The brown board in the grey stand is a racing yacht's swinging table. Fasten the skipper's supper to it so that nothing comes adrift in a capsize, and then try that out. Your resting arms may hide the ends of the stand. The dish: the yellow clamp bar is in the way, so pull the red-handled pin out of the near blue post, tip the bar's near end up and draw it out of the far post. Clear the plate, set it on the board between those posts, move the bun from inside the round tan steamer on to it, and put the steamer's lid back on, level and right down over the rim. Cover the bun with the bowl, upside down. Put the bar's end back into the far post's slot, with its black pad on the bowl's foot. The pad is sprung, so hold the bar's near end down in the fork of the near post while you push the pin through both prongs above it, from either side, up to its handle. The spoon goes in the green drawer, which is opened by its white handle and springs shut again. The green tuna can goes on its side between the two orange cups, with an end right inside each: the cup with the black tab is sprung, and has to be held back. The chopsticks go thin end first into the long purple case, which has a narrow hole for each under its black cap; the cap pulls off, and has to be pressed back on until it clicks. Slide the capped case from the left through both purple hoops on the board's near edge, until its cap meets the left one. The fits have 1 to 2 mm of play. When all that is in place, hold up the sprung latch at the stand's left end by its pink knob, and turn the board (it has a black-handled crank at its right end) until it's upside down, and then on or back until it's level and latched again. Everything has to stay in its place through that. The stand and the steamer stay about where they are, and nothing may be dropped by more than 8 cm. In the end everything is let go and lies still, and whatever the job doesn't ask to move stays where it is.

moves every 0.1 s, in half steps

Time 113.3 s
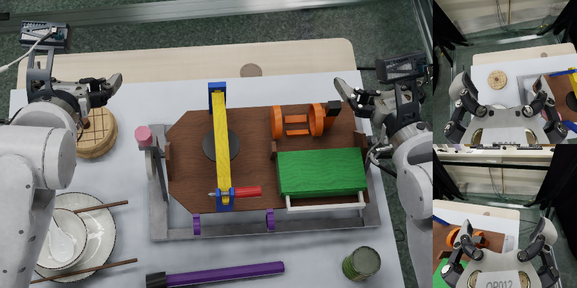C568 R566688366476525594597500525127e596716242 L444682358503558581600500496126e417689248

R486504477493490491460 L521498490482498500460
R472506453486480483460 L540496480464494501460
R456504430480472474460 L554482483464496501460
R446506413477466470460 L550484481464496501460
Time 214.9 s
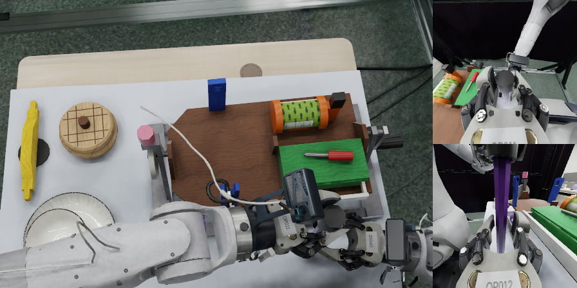C568 R541713298403478510511498599037e636660266 L549685298596519520520500402039e412670262

R504512500 L500494502
R504512500 L500496502
R502512498
R502512498
R504512498
R504512500
R502512500
R502512498
R504512498
R504512498
R502512498
R502512498
R504512500
R504512500
R504512498
R504512498
R502512498
R502512498
R504512498
R504512498
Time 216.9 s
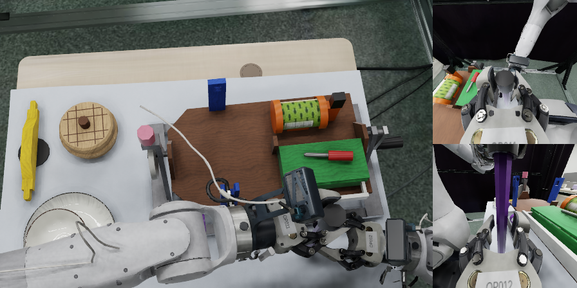C568 R541713298403478510511498599037e636660266 L549684299596518520521500402039e412670262

R502512496500500496463
R503512494500500496463
R502510496498500496476
R502510496498500498477
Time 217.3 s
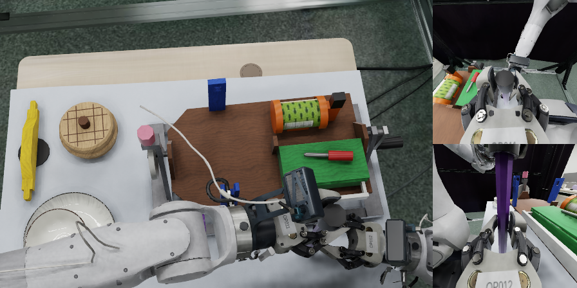C568 R541713298403478510511498599024e636660266 L549684299596518520521500402039e412670262

R502510496498500498477
R502512498498500496477
R502512498
R502512498
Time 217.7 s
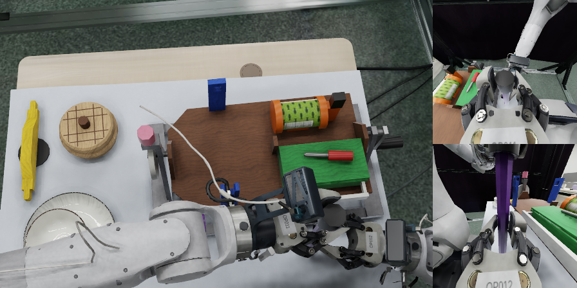C568 R541713298403478510511498599024e636660266 L548684299596518520521500402039e412670262

R502510496
R502510496
R502510496
R504512496
R504512496
R502510498
R502510498
R502510498
R502510498
R502510498
R502508498
R502506498
hold
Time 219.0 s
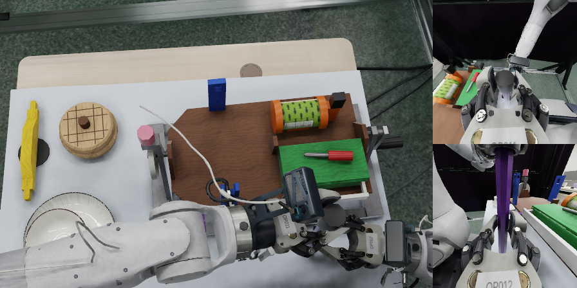C568 R541715297403479510511498599024e636660266 L548684299596518520521500402039e412670262

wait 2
L500502500
L500506500
L500510500
L500514500
L500512500
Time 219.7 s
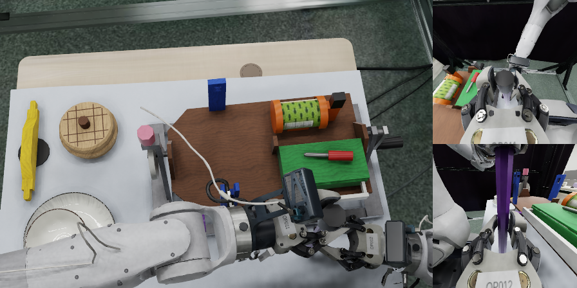C568 R541715297403480511511499599024e636660266 L549684299596517520521501402039e412670262

L500510500
L500508500
L500508500
L500500500
L500500500
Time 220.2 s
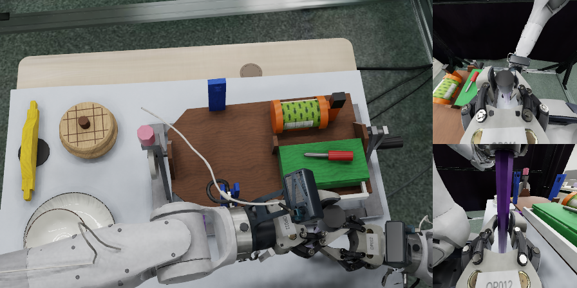C568 R541715297403480510511498599024e636660266 L549685299596518520521500402039e412670262

hold
hold
hold
L500496500500500498514
L500496500500500498514
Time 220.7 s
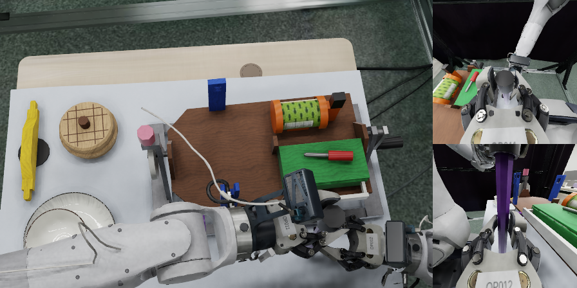C568 R541715297403480510511498599024e636660266 L549685299596518520521500402044e412670262

L500498500500500498511
hold
hold
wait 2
L498524498501500492500
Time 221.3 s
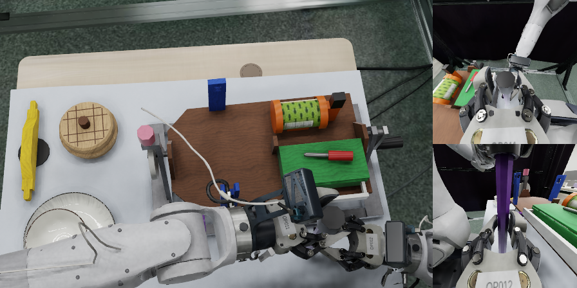C568 R541715297403480510511498599024e636660266 L549685299597516521521501402050e412671262

L496550498501500486500
L492572495499500486500
L494570495499502484500
L496560496497502486500
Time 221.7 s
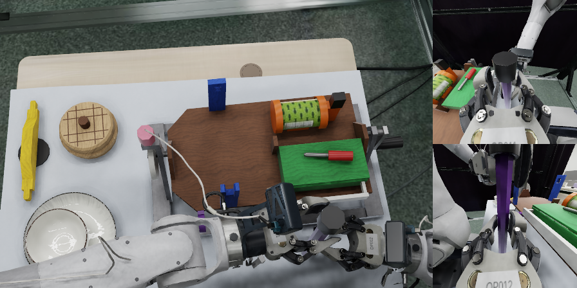C568 R541715297403480510511498599024e636660266 L547696299598503520520500402050e413677258

L496550498497500490500
L498526498
L500512498
hold
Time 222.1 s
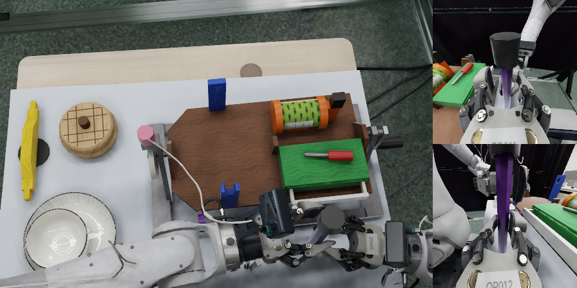C568 R541715297403480510511498599024e636660266 L547701299598500520520498402050e415680256

hold
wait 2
L500500498500500500460
L500500498500500500460
L500500498500500500462
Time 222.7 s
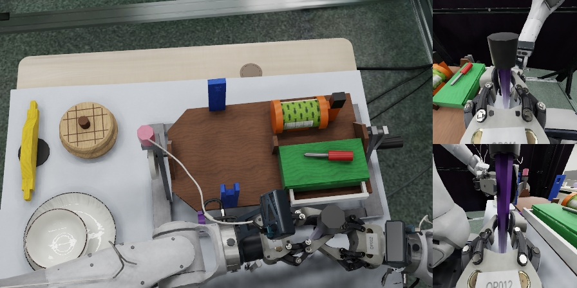C568 R541715297403480511511499599024e636660266 L547701298598500520520498402025e415680256

L500500500500500500476
L500500500500500500476
L500500500500500500476
R500500500500498500533
R500500500500498500533
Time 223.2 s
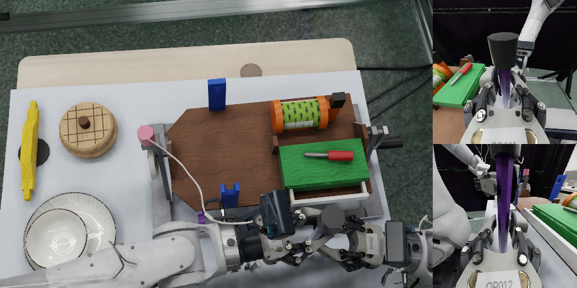C568 R541715297403480510510499599038e636660266 L547701298598500520520498402025e415680256

R500500500500500500527
R500500502500502500509
hold
hold
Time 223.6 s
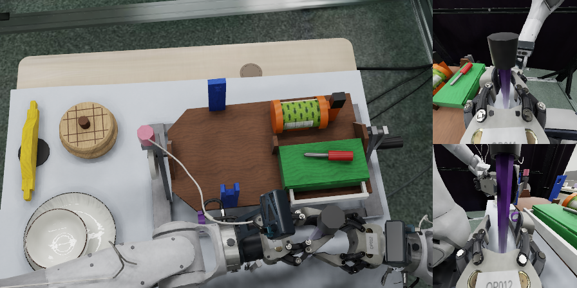C568 R541715297403480510510498599055e636660266 L547701298598500520520498402025e415680256

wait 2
R524506496
R549510494
R559514495
R556508497
